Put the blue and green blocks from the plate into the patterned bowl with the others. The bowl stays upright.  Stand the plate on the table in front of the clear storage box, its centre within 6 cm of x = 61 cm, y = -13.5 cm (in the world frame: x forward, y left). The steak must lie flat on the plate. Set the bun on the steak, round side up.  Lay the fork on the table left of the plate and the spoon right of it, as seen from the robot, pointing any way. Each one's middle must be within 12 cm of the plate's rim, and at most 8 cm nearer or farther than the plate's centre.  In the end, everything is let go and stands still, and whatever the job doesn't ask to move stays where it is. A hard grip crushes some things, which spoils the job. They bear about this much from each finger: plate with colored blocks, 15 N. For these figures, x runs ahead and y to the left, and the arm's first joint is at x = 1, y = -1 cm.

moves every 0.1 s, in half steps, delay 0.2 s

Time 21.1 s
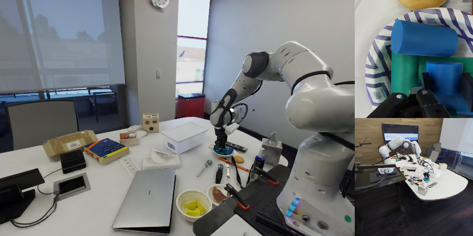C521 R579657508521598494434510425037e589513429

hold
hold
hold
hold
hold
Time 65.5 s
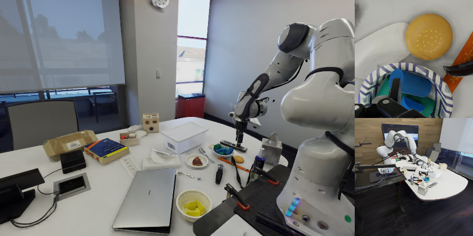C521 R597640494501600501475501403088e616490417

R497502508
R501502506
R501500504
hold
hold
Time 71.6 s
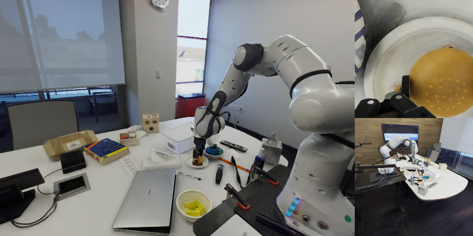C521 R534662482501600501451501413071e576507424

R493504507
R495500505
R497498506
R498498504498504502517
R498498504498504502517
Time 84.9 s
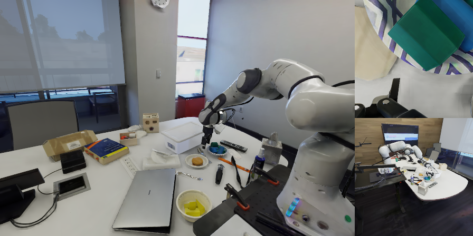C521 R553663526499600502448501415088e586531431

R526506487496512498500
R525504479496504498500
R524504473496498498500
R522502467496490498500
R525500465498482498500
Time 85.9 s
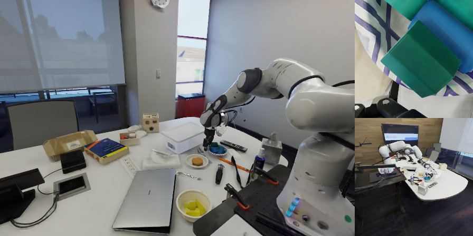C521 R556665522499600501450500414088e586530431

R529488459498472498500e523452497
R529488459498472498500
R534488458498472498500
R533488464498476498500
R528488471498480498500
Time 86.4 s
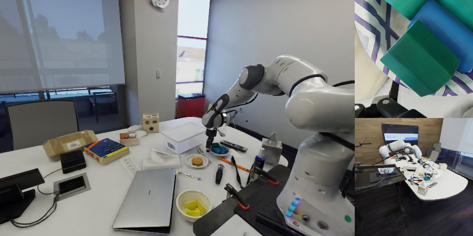C521 R558665519499600501463500407088e588527431

R521488477498486498500
R517488480500490498500
R514488482500492498500
R514488482500494498500
R516488482
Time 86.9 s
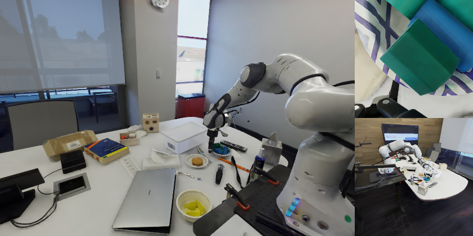C521 R560665517500600500471500404088e590525431

R514490484
R510494487
R505498491
R501500494
R496502498
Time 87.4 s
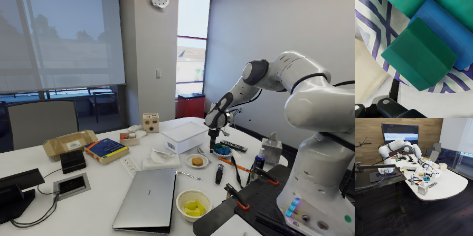C521 R562664515500600501473501404088e591522431

R496504499
R498504504
R499502504
R499502504
R499502504
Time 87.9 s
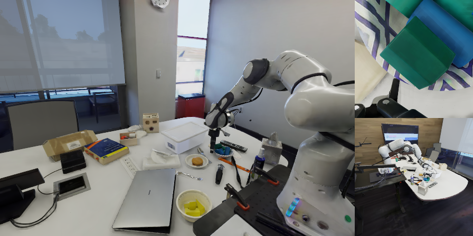C521 R562663514500600500474500404088e592521431

R499502504
R499502504
R499502504
R499502504
R499502504
R499502504
R499502504
R499502504
R499502504
R499504504
R502504502
R502504502
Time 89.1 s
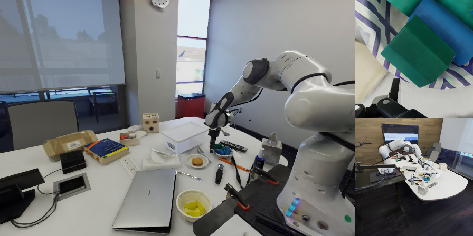C521 R562663514500600501473501404088e592521431

R502504500
R502504500
hold
hold
hold
hold
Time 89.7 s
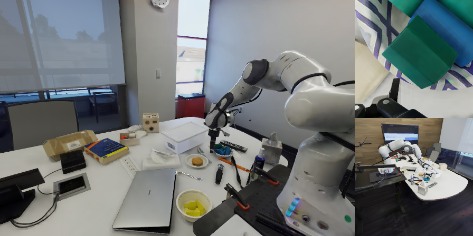C521 R562664515500600501473501404088e591522431

hold
R488476502
R475454505
R475400505
R480350497
R488312480
R497292457492504499500
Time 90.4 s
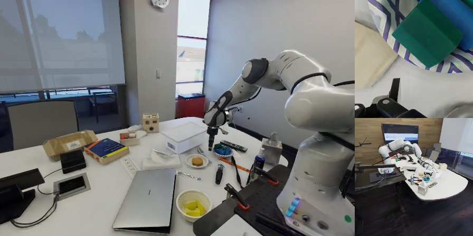C521 R559658518500600503473503404088e590518430

R497298413492516501500
R494312376490528503500
R492328344489540505500
R490336327489546505500
R493338320492552503500
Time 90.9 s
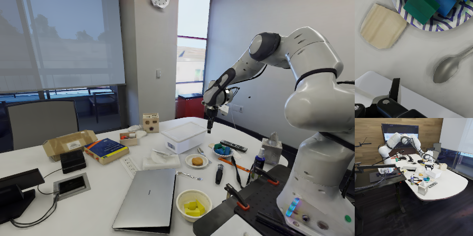C521 R555625517501600505465505406088e591495421

R495338318492554501500
R497340320492552501500
R497342324494550501500
R502368347494538499500
R505396370496526499500
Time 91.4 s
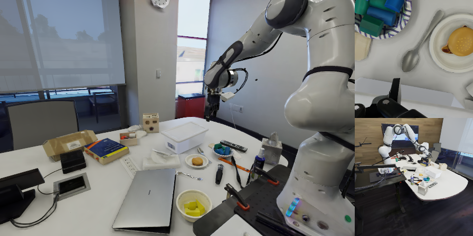C521 R550597495500600502438502422088e590470401

R509438402496516499500
R511472431496508501500
R511494449494504501500
R507502459494504503500
R505502464494502503500
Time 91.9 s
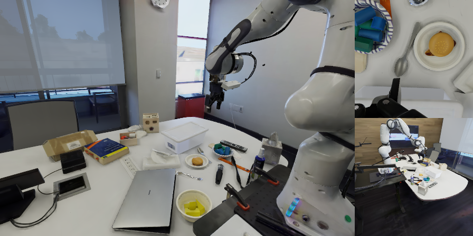C521 R550581481502600503428503431088e590459382

R504498468496502503500
R505496474
R507492481
R506492489
R503496494
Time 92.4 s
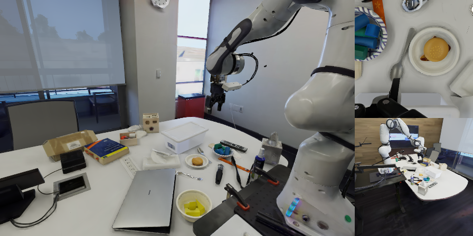C521 R550581477501600501426501433088e590458380

hold
hold
R498502504
R498502504
R498502504
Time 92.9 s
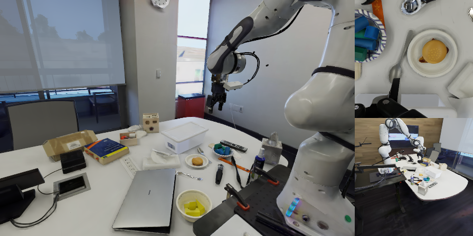C521 R551580475500600501427501432088e590457378

R498502504
R498502504
R498502504
R498502504
R498502504
R498502504
R498502504
R498502504
R498500504
R497500506
R499500504
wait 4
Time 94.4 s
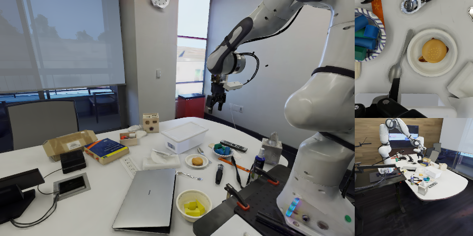C521 R550581476500600501427500432088e590457379

hold
hold
hold
hold
hold
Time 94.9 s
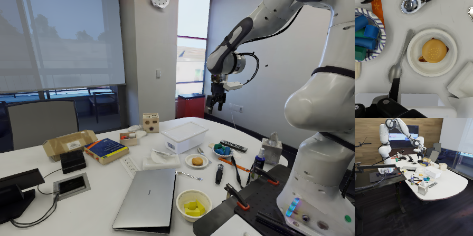C521 R550581476500600501427500432088e590457379

hold
hold
hold
hold
hold
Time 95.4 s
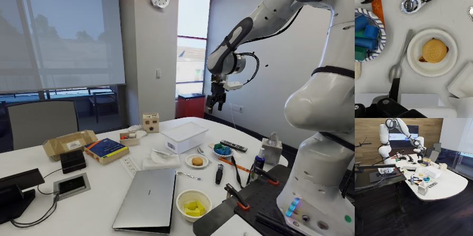C521 R550581476500600501427500432088e590457379

done
